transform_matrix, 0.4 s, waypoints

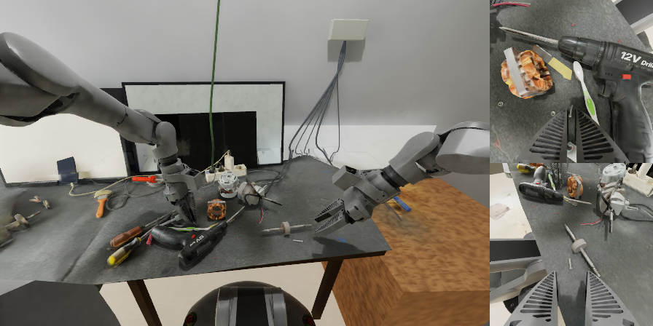R 207 -211 92, 17 51 -85, 95 -32 0, 53. L 299 221 20, -8 -19 -98, -94 35 0, 12. Base. Camera -242 22 563, 87 1 -48, 1 -100 1
right matrix: 0.272 0.947 0.169 0.207 0.801 -0.321 0.506 -0.211 0.534 -0.002 -0.846 0.092; gripper: 0.053
left matrix: -0.338 -0.938 -0.077 0.299 -0.918 0.347 -0.194 0.221 0.208 0.005 -0.978 0.020; gripper: 0.012
base: 0.000 0.000 0.000

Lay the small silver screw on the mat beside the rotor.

right matrix: 0.271 0.948 0.169 0.207 0.802 -0.320 0.505 -0.211 0.532 -0.002 -0.847 0.092; gripper: 0.054
left matrix: -0.338 -0.938 -0.075 0.298 -0.918 0.346 -0.194 0.221 0.208 0.003 -0.978 0.018; gripper: 0.013
